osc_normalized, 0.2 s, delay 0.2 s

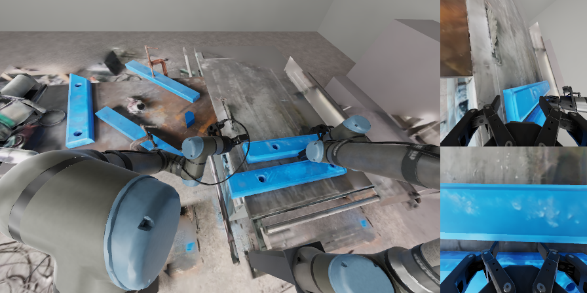R 454 -590 18, 14 1 -99, 5 -100 0, 88. L 546 -232 88, 35 -79 -50, -17 -58 80, 88. Camera 151 8 705, 52 -18 -84, -19 -98 9

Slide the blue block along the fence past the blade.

[0.017, -0.003, -0.005, 0.004, -0.011, 0.003, -1.00, -0.046, 0.037, 0.008, 0.054, -0.042, -0.088, -1.00]
